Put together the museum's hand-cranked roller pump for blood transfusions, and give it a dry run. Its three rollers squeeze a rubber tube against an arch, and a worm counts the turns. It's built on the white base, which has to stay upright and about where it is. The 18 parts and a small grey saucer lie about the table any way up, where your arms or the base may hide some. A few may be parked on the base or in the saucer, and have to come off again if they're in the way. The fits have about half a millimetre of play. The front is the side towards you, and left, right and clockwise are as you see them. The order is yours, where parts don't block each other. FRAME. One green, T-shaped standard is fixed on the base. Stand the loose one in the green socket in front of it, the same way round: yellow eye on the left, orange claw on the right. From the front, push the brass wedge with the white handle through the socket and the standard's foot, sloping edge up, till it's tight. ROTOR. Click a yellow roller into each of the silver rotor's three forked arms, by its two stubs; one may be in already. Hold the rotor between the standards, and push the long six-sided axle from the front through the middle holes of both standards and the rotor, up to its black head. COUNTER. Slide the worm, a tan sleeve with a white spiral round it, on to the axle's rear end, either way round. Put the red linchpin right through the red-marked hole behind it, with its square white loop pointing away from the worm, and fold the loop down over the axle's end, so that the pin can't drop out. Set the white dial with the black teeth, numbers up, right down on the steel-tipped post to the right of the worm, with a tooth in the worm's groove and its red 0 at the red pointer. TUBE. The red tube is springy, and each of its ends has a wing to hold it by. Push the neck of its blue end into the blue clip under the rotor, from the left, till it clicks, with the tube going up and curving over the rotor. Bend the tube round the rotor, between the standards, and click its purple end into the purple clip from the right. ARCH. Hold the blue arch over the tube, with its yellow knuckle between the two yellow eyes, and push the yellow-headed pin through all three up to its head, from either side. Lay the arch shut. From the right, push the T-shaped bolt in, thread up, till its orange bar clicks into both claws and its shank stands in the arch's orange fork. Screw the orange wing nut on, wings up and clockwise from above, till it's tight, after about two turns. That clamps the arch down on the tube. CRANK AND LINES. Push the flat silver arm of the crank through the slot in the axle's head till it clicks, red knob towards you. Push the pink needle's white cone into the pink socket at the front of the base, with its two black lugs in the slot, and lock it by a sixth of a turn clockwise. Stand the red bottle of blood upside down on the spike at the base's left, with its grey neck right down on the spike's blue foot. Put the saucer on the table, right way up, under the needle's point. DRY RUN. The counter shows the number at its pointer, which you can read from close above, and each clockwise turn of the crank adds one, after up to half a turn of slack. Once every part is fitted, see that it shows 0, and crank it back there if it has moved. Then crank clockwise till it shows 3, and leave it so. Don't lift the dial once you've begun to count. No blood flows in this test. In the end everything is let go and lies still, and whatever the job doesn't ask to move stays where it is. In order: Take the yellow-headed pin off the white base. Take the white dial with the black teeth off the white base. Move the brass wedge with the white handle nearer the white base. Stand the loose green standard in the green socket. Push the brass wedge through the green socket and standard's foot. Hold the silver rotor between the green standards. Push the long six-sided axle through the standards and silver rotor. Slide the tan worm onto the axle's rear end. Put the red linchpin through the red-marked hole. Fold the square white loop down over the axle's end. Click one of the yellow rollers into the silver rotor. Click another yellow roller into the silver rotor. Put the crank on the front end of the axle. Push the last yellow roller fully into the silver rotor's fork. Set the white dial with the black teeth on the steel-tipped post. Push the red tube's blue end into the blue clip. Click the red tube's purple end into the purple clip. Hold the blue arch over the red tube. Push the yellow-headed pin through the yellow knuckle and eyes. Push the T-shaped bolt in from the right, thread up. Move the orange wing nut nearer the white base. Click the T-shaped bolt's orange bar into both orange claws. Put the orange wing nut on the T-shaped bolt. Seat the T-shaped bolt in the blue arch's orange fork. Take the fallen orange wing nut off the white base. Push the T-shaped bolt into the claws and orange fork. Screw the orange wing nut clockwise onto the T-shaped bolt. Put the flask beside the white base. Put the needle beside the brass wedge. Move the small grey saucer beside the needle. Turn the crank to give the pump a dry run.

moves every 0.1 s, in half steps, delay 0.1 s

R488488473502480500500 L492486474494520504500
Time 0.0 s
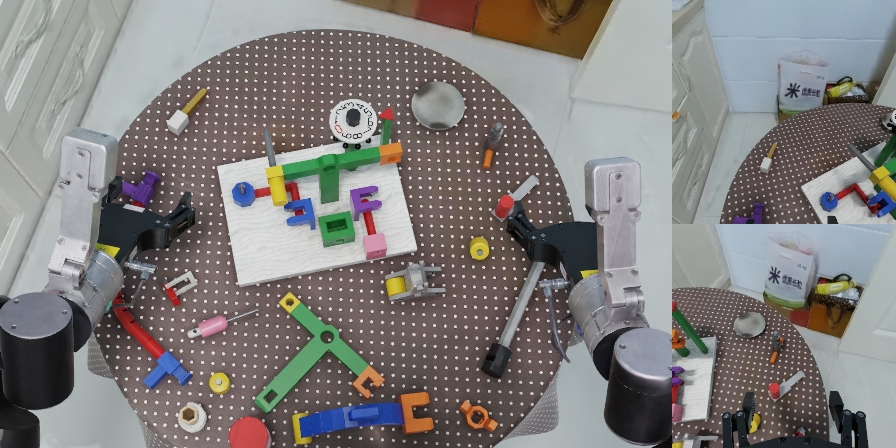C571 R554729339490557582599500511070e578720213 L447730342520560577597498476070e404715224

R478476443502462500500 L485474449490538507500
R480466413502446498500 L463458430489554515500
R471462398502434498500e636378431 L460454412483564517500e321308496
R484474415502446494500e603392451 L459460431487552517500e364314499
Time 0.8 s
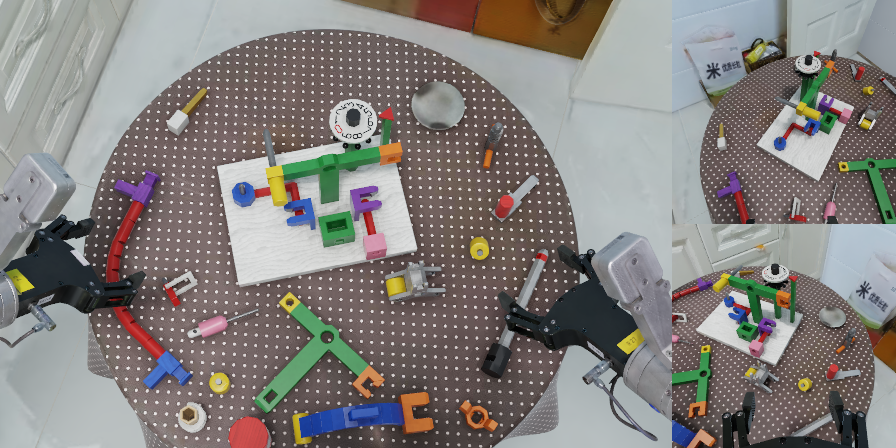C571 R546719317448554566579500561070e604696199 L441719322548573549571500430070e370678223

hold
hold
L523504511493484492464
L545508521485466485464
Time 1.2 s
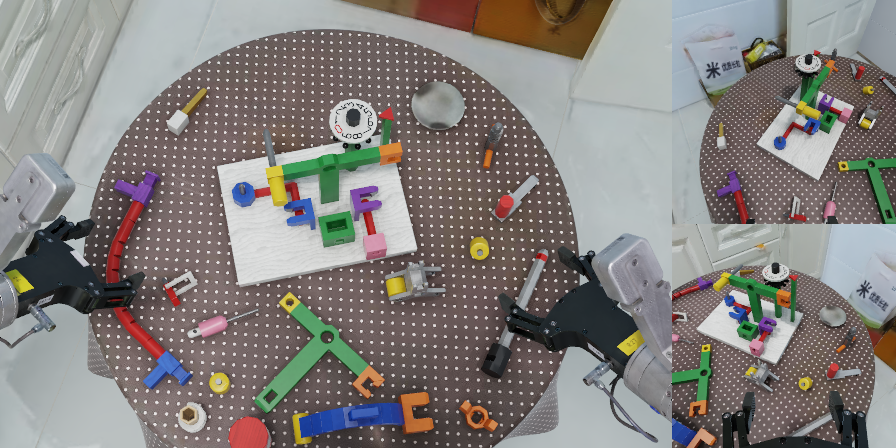C571 R546719316448554566579500561070e604696198 L441720322547573549573498432064e371680223

L578504529480454475475
L597500538480446467493e599622568
L601510539472436466500e594596580
L615518542465426460500e601584596
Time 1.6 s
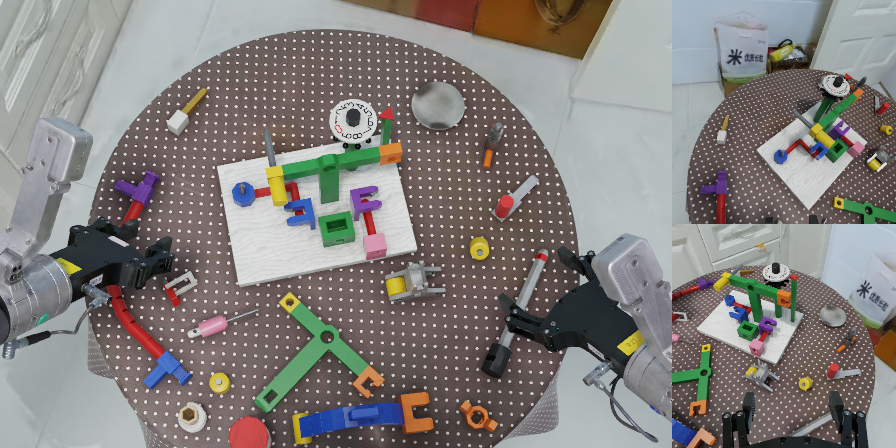C571 R546719316448554566579500561070e604696198 L451721328543572554588482455034e382698232

L627526540457420459500e613578607
L636534531451418457500e632572612
L619528518456436465500e613550595
L595512508472462476500e565516572
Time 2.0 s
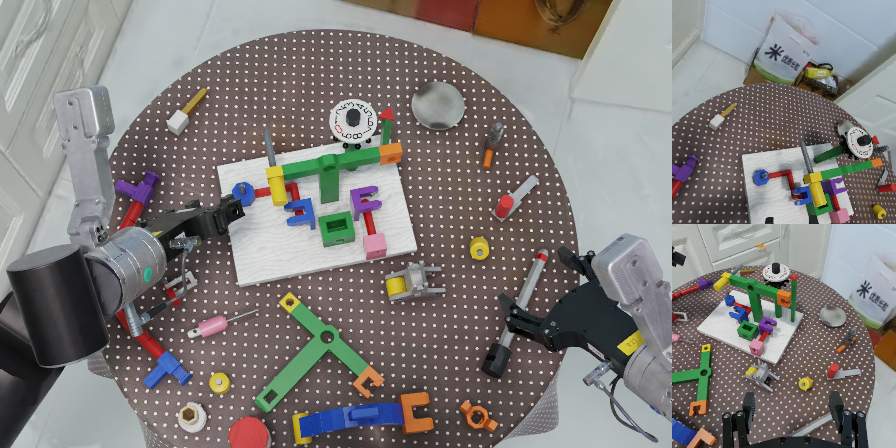C571 R546719316448554566579500561070e604696198 L464724336533573559591459500034e397709244

L539498509491484491500
L508498503
hold
hold
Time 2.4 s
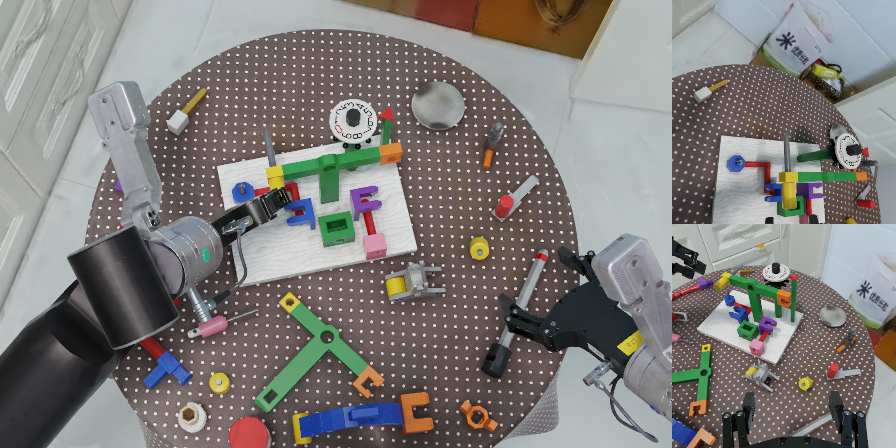C571 R546719316448554566579500561070e604696198 L476726337532577555584450520034e405711253

hold
L509520511502498500500
L513534521
L517534515e493492511
L513526513e487486517
L507520516502498502500
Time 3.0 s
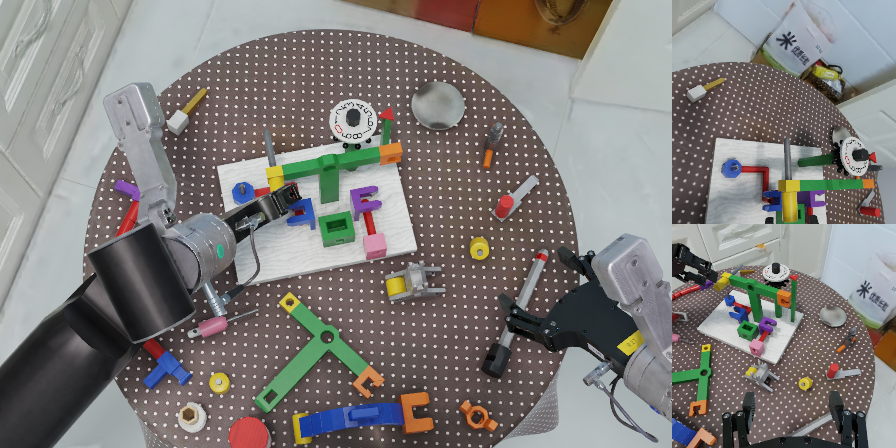C571 R546719316448554566579500561070e604696198 L479731341532576556584450521034e405711254

L507520514
L509514509
L507510508e489488513
L507508508e485484515
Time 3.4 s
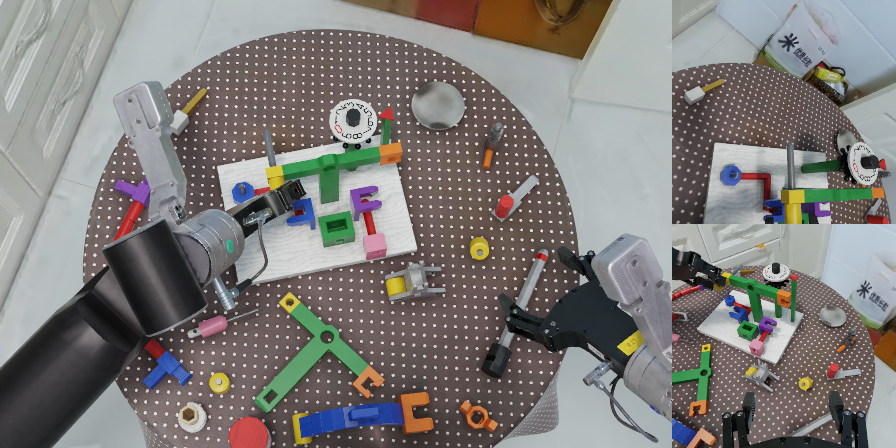C571 R546719316448554566579500561070e604696198 L480735343531576557584450521034e405710255

L501510510
L505512510
L505512510
L506506506
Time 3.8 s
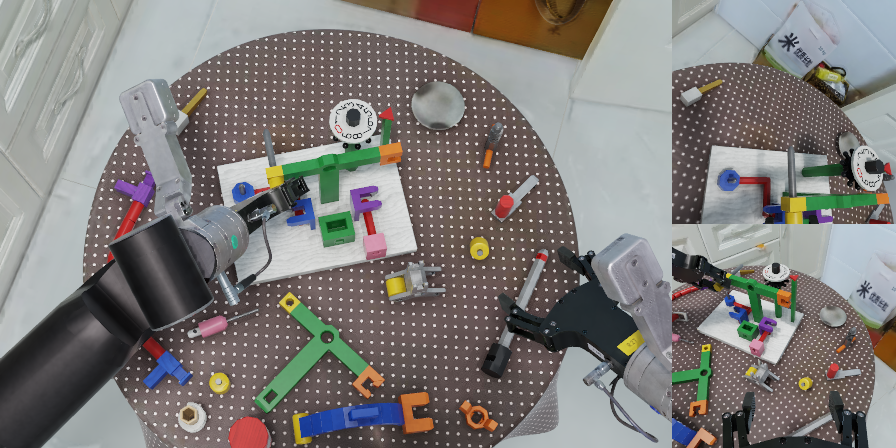C571 R546719316448554566579500561070e604696198 L480737345531576557584450521034e404708257

L504500502500500500466e493490509
L504498500500500500466e491490509
L498498502500500500479
L500498502500500500484
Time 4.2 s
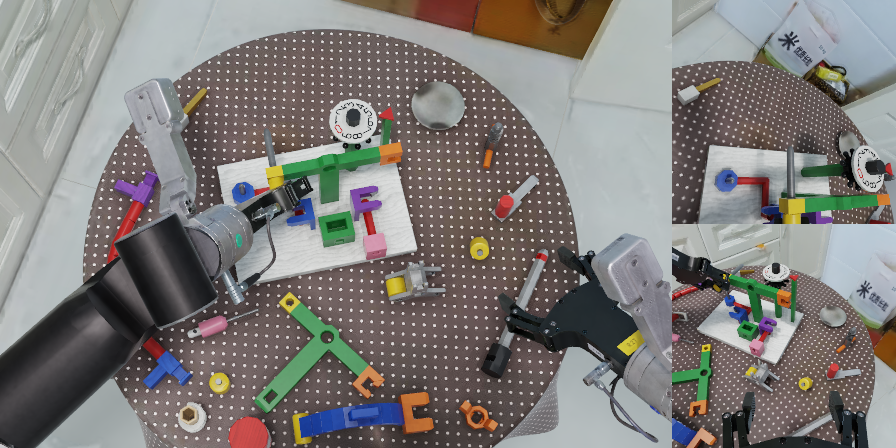C571 R546719316448554566579500561070e604696198 L481737345531577556584450521017e403707258

L500498502502500500484
L500498502502500500484
hold
hold
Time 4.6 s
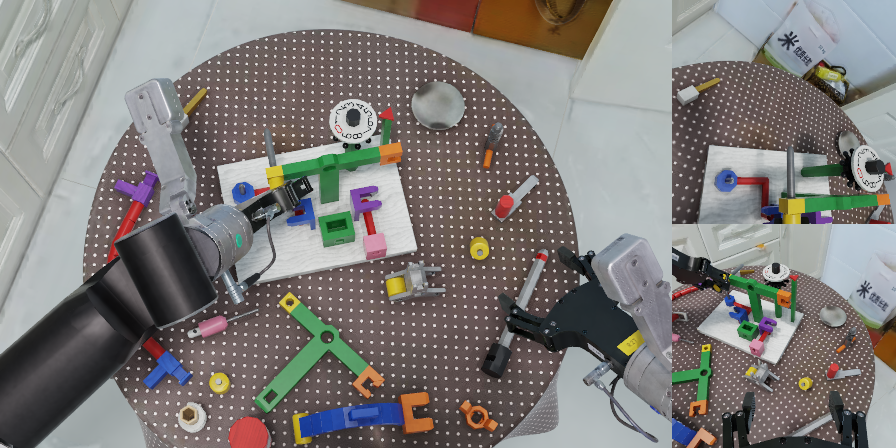C571 R546719316448554566579500561070e604696198 L481737345531576557584450521017e403707258

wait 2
L503498486
L506500472
L509500453
L512500445
L514500439e481498483
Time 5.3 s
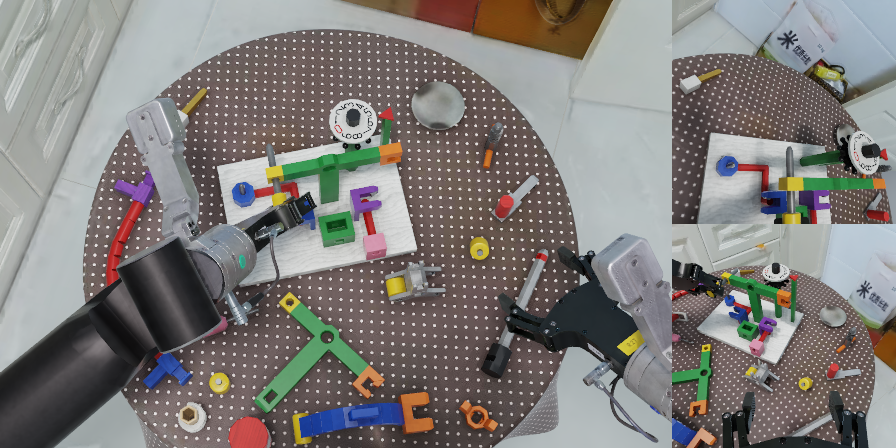C571 R546719316448554566579500561070e604696198 L482737339531576558584450521017e402708256

L516502435e481494485
L490510441495514514490
L461516449492522527490
L442530496489528547490
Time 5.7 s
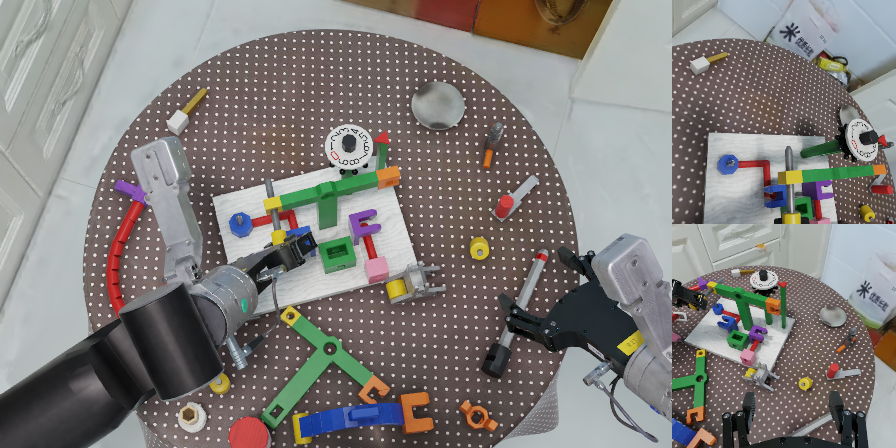C571 R546719316448554566579500561070e604696198 L482737330529577556586453520017e398707253

L432546539486534563490
L414560562490526559490e486424587
L500500500500500500490
L500500500500500500490
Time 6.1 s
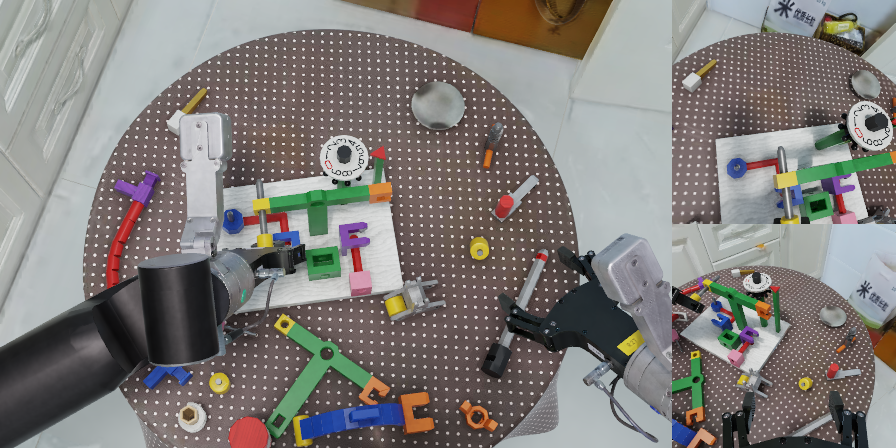C571 R546719316448554566579500561070e604696198 L479739329522585548597474501018e396699263

L485526509497508514490
L487512509498502506490
L490506501
L490504499
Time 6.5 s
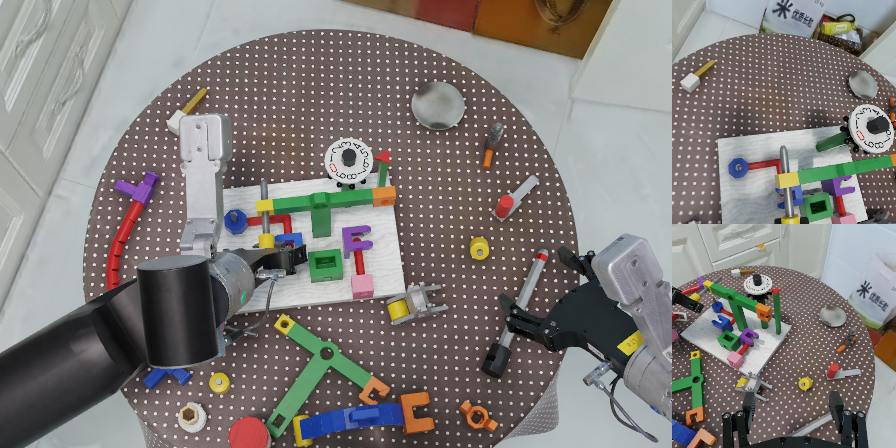C571 R546719316448554566579500561070e604696198 L479740329522585547597476499017e397701262

L490504499
L490504499
L492504499492484503490
L494502496484470503490
L496502498488482505490e488428563
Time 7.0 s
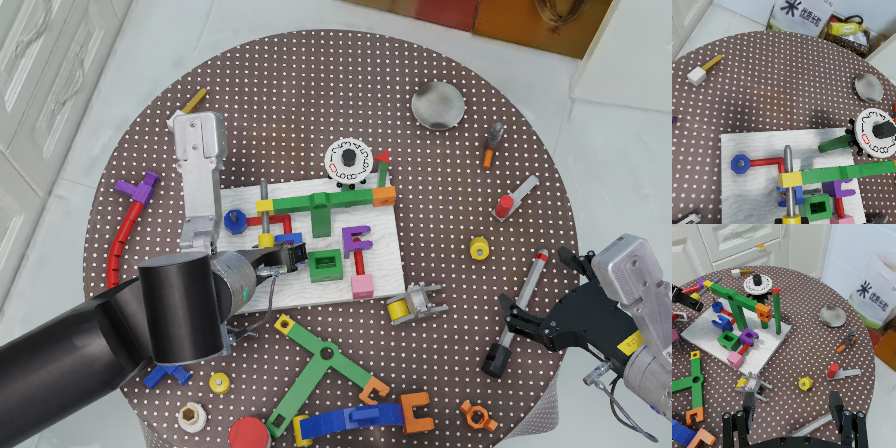C571 R546719316448554566579500561070e604696198 L479740329520587545596474508016e397698265

L490500505498498506490
L490502505
L490502505
L490502503
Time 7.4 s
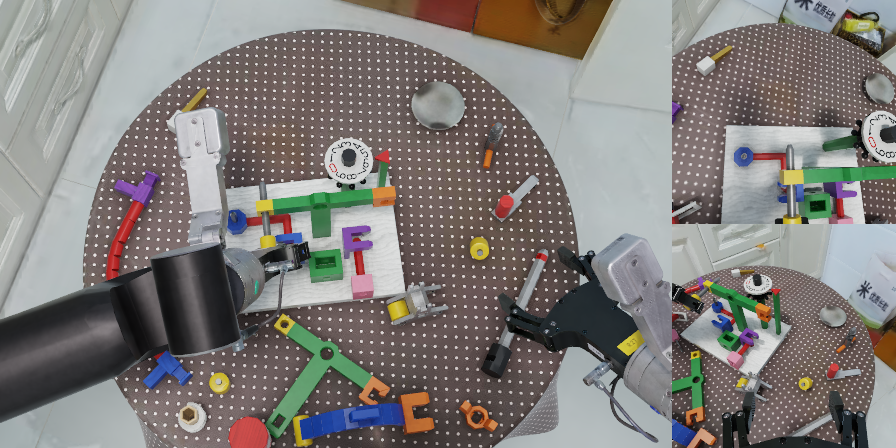C571 R546719316448554566579500561070e604696198 L479740328517589543596476512016e395690272

L490502503
L490502503
L490502503
L494502502498498502490
L496502500494498502490
L496502500e499482512
L496502502e497486508
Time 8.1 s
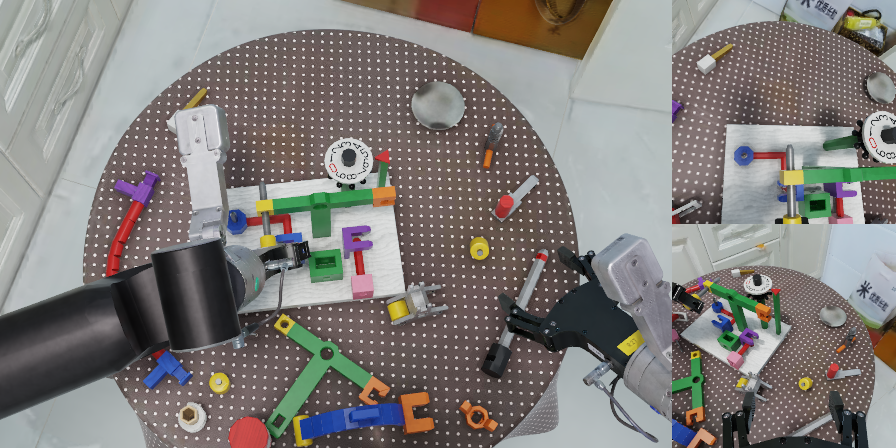C571 R546719316448554566579500561070e604696198 L479740328517590541596476513016e396690273

L494504502
L496504500
L496504500
L496504500
L496504500
L496504500
L496504500
L496502500
L496502496
L497502492
L499502490
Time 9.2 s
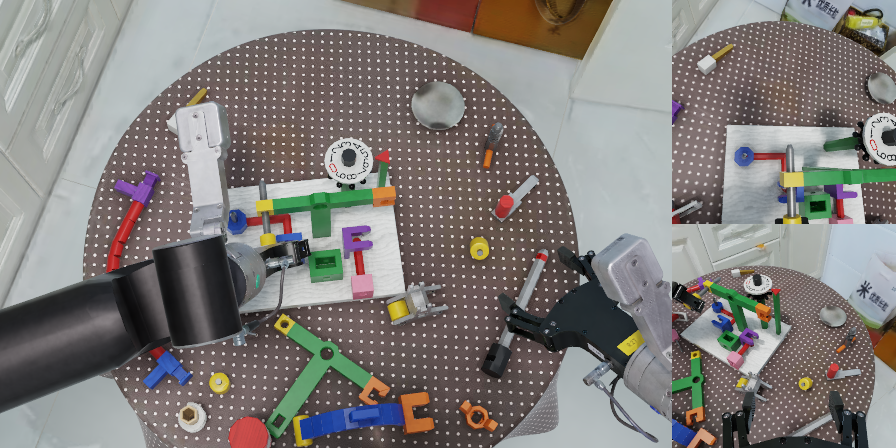C571 R546719316448554566579500562070e604696198 L479740329516590541596477513016e396688274

L499504488e491472513
L501506486496502500490e489466515
L499506482
L501506480
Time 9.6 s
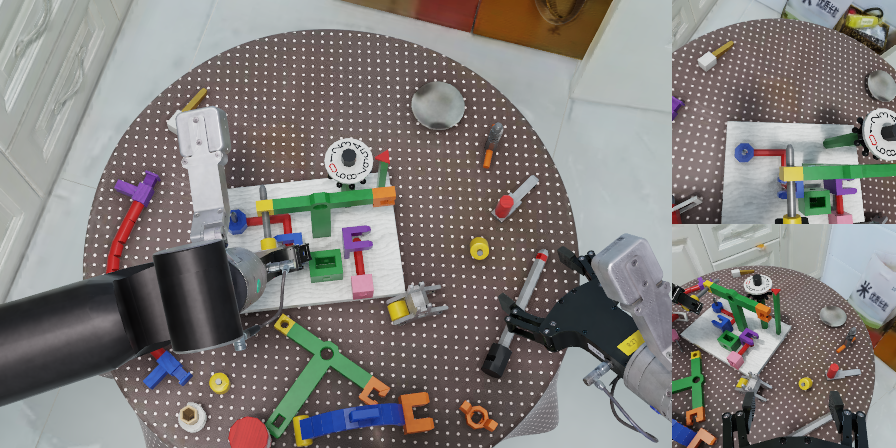C571 R546719316448554566579500562070e604696198 L479740327516590541596477513016e394684275

L503506478
L502506476e494482506
L500508476e493476509
L497506480500500500490
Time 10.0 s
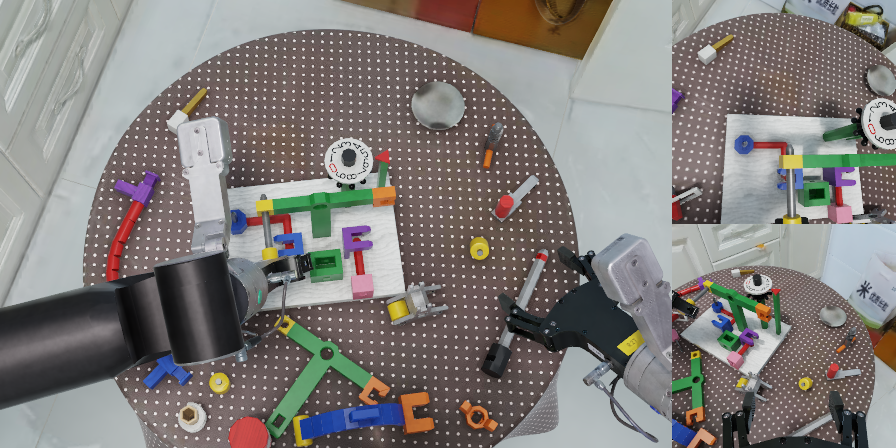C571 R546719316448554566579500562070e604696198 L480740324516590540596477513016e394683276

L497504482
L499506482498502502490
L500500500500500500490
L500500500
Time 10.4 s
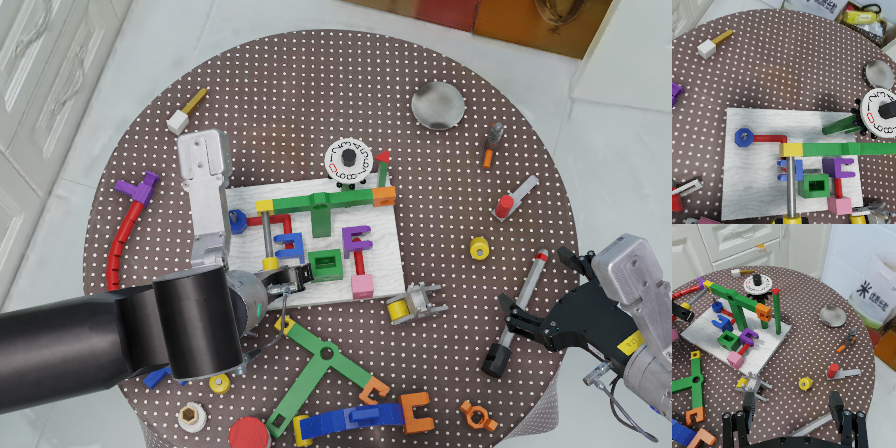C571 R546719316448554566579500562070e604696198 L480740322517590541596476513016e393681276

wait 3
L501500492
L501500488
L501500486
L503500484e499482508
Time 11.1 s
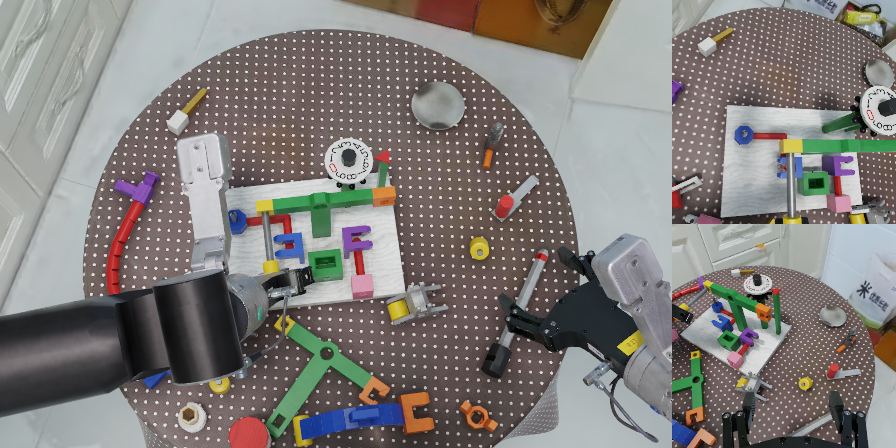C571 R546719316448554566579500562070e604696198 L480740321517590541596476513016e393681276

L501500488e499476512
L501496490
L505496488
L505498486
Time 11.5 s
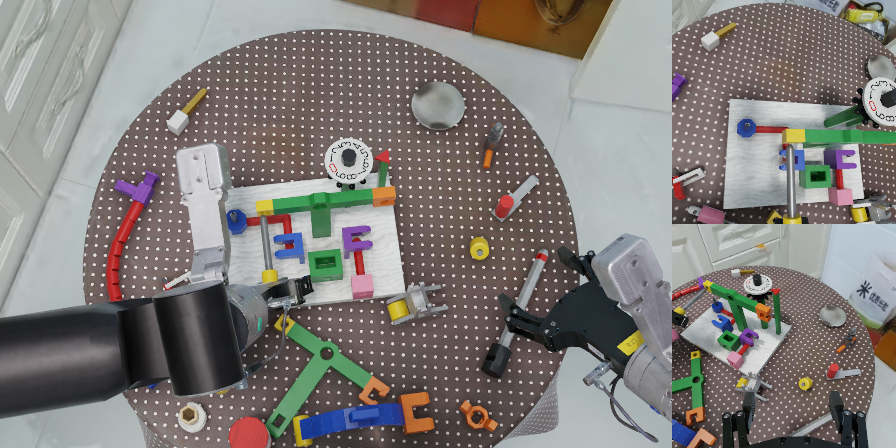C571 R546719316448554566579500562070e604696198 L480740319516590541596476514016e392679277

L505498486
L505498484e501482510
L505498488e501480510
L504494498
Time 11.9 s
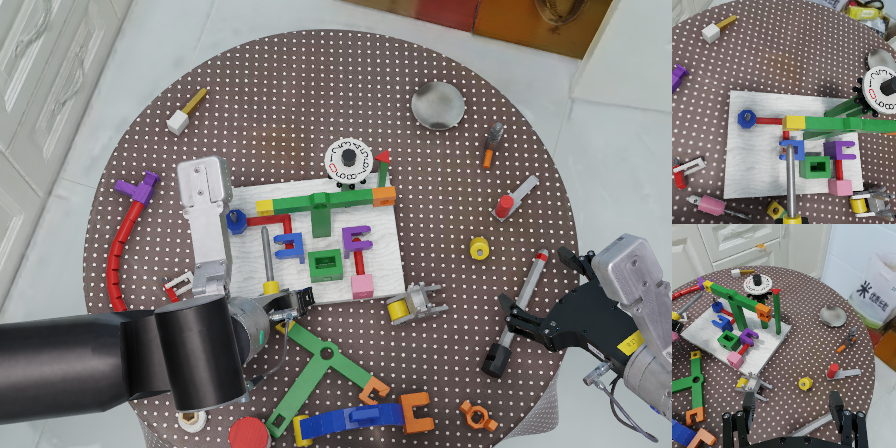C571 R546719316448554566579500562070e604696198 L480741316516590540596476514016e392678277

L504496500
L504498500
L504498500
hold
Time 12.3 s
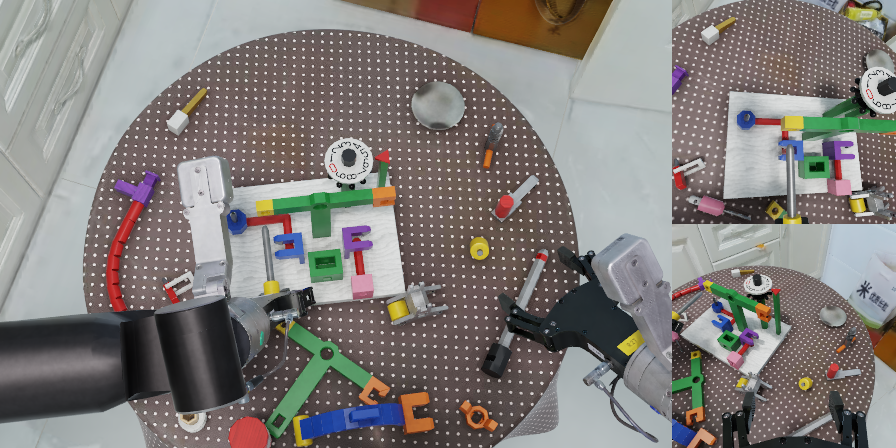C571 R546719316448554566579500562070e604696198 L480740316516590541596476513016e392676278

hold
L472504502490504497490
L442510506482504493490
L410516556481506513490
L406524586478516530490
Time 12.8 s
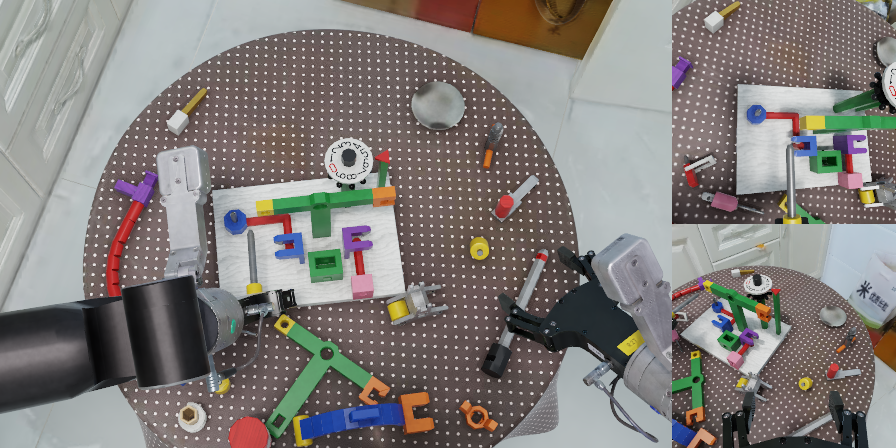C571 R546719316448554566579500562070e604696198 L476742315520592533596475512016e387674274

L409522608480520533490
L413524604480520535490
L432548587491516521490
L458574567500512500490
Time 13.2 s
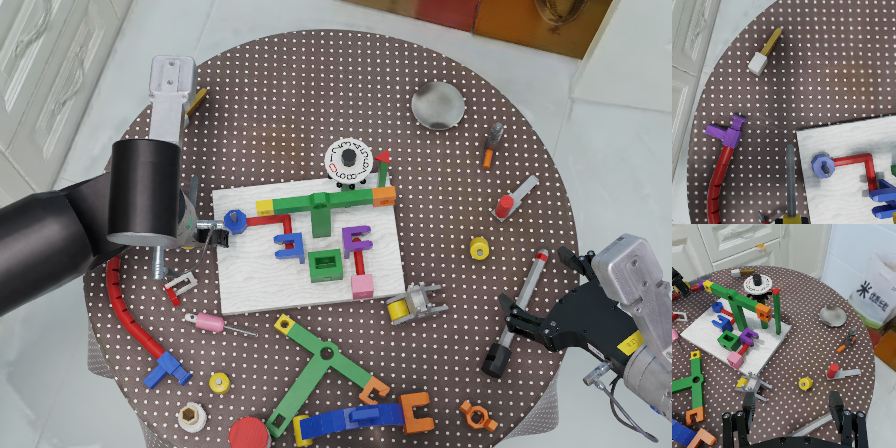C571 R546719316448554566579500562070e604696198 L454748336500599517600501498016e392673279

L468576532
L487566509500500500490
L502546498
L500532496
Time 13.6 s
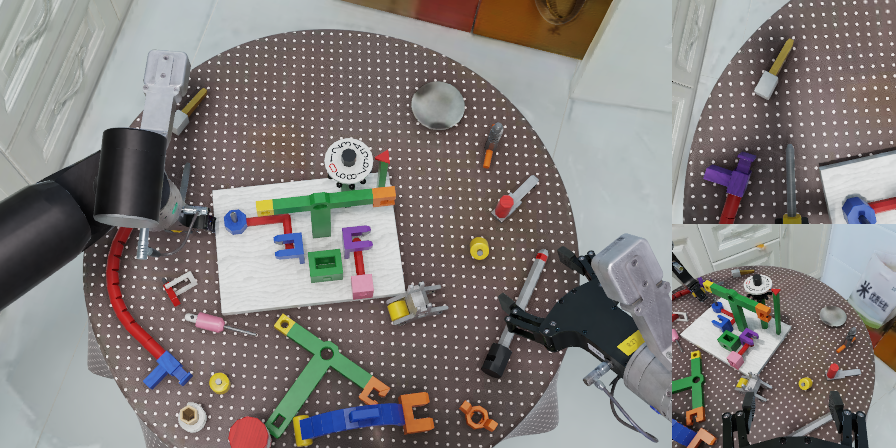C571 R546719316448554566579500562070e604696198 L450760343501598518600500494016e394678279

L502516500
L502508498
hold
hold
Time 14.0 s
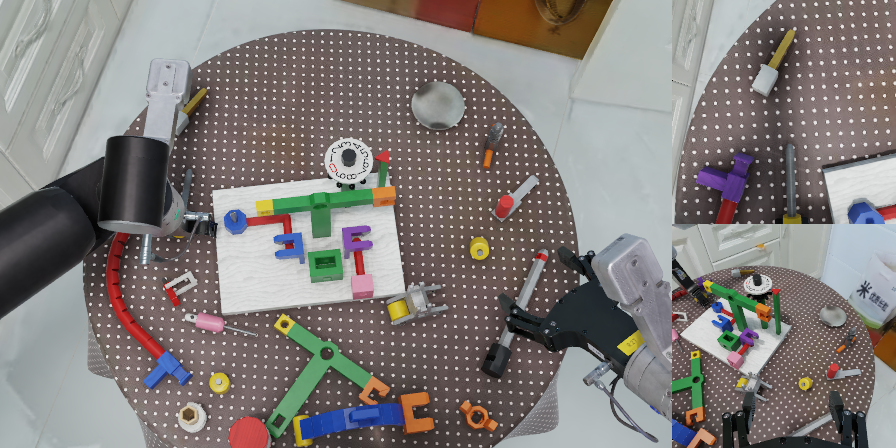C571 R546719316448554566579500562070e604696198 L450764343501599517600500494016e395679279

hold
R474512508500508500466
R447524516502516500466
R451514509502508502477
R451512509502508504493
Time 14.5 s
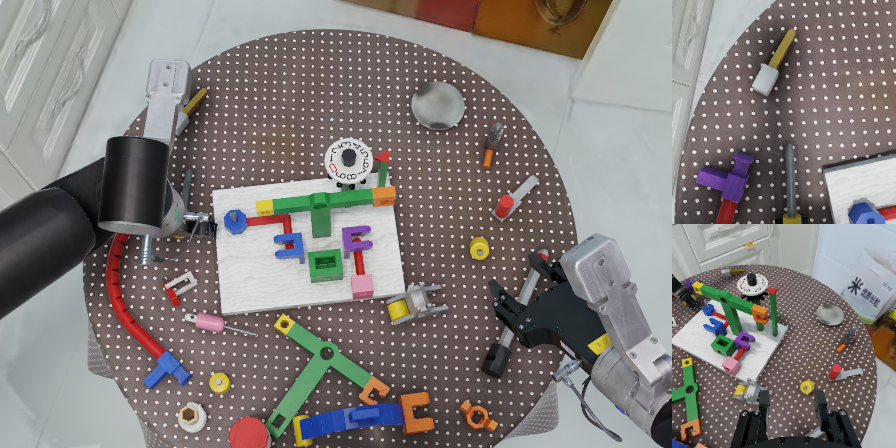C571 R540722318453554570583499556040e601701200 L450764342501599517600500494016e395679279

R449522517502516502500
R427526517500516504500
R449512513502510504500
R449512511502510504500
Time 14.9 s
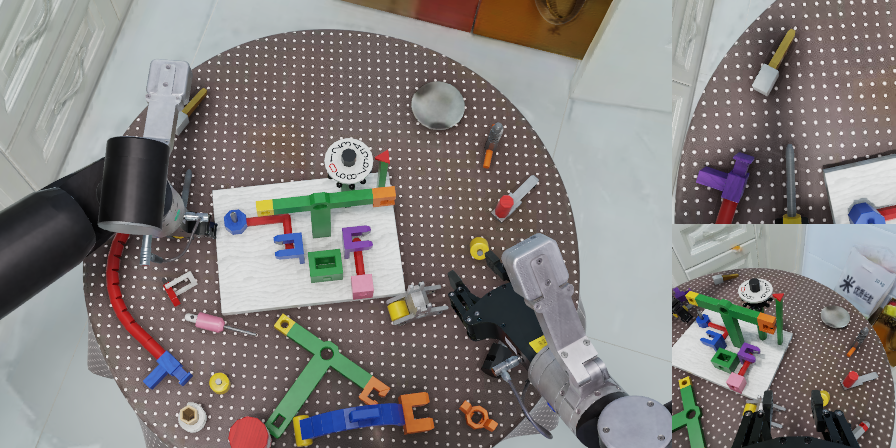C571 R531727321460554574588499548036e592710203 L450765342501599517600500494016e395679279

R445524518502518500500
R425528517500518504500
R447516512500510504500e457526517
R449518511500510504500e459520517
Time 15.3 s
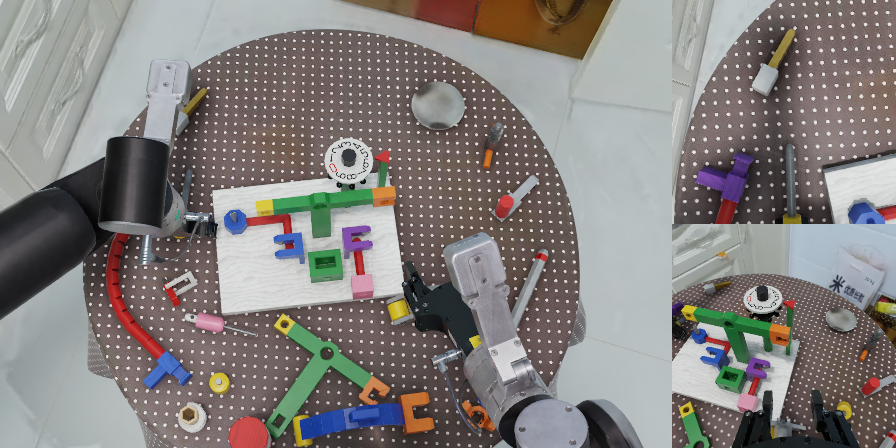C571 R520732324469553579593499538036e579718206 L450765342501599517600500494016e395679279

R445524518502516502500
R427528515502516504500
R449516511500510502500
R451518511500510502500
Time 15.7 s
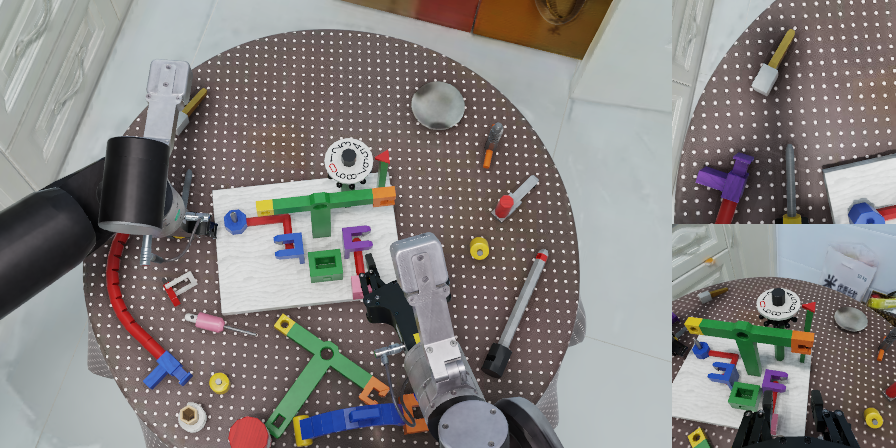C571 R510736327477551583596499528036e568722208 L450765342501599517600500494016e395679279

R453518515502514502500
R445522510500510504500
R459516511500508502500
R466512508500508500500
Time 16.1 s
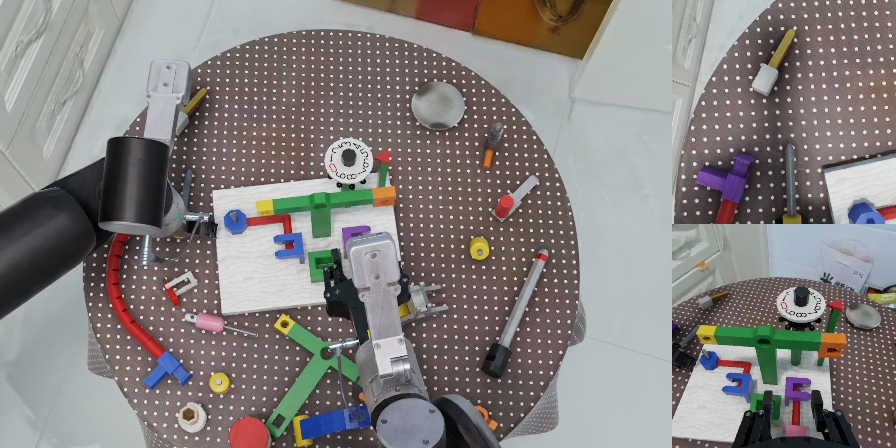C571 R502741329483551585598499520036e558725210 L450765342501599517600500494016e395679279

R478504505
R480504505500504502500e499502518
R484504507e503502522
R484504505502502500500
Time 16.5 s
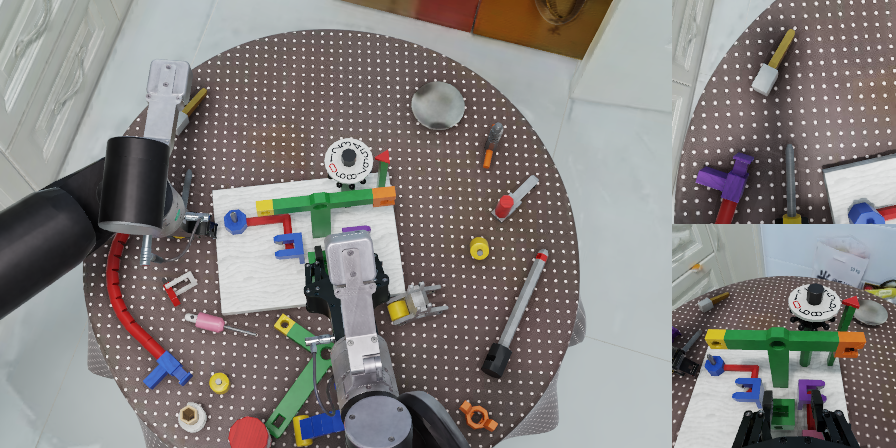C571 R497742330486551585599500516036e554725212 L450765342501599517600500494016e395679279

R486504505502504500500
R484506505
R484506505500504500500e499502520
R488502505e506502524
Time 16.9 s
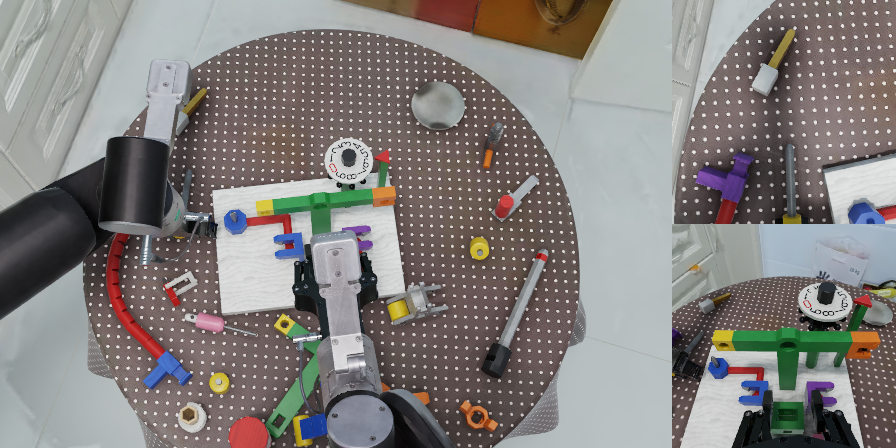C571 R495744331489550586599500513036e553726214 L450765342501599517600500494016e395679279

R492498505
R498498502
hold
hold
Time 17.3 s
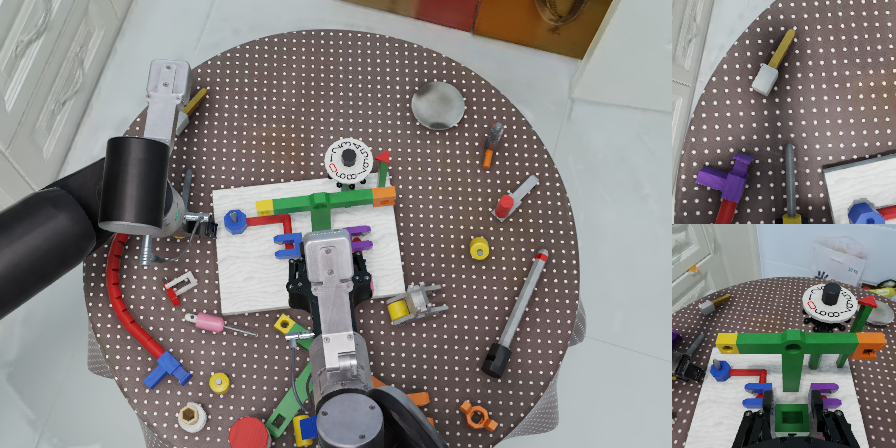C571 R494744331489550586599500513036e553726217 L450765342501599517600500494016e395679279

L500502500
L500504500
L498506500
L496508502
L496506502
hold
